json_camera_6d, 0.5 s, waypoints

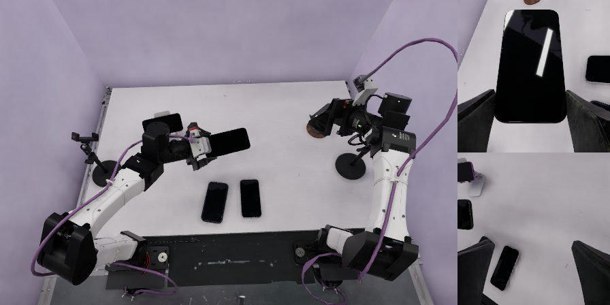R 279 -95 812, -53 -44 72, 84 -15 52, 86. L -55 -20 875, 89 -20 40, 26 96 -11, 71. Camera 963, -1 -52 -85
{"right": {"position": [0.279, -0.095, 0.812], "rotation": [0.123, -0.884, -0.451, 0.838, -0.151, 0.524], "gripper": 0.086}, "left": {"position": [-0.055, -0.020, 0.875], "rotation": [0.365, -0.202, -0.909, 0.262, 0.959, -0.108], "gripper": 0.071}}

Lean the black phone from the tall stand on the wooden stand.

{"right": {"position": [0.236, -0.100, 0.815], "rotation": [-0.253, -0.747, -0.614, 0.651, -0.601, 0.463], "gripper": 0.087}, "left": {"position": [-0.055, -0.020, 0.875], "rotation": [0.364, -0.200, -0.910, 0.263, 0.959, -0.106], "gripper": 0.031}}
